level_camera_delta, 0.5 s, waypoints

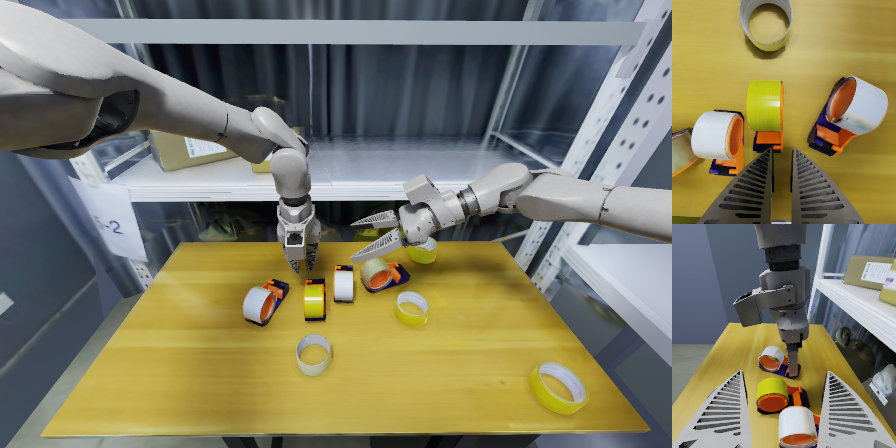R 49 406 503, -88 46 6, 5 -4 100, 104. L -88 527 536, -1 99 14, -100 0 -6, 23. Base. Camera 649, 0 58 82, 100 0 0

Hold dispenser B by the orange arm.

R500500500500500500502 L481499522507517498501 B500500500
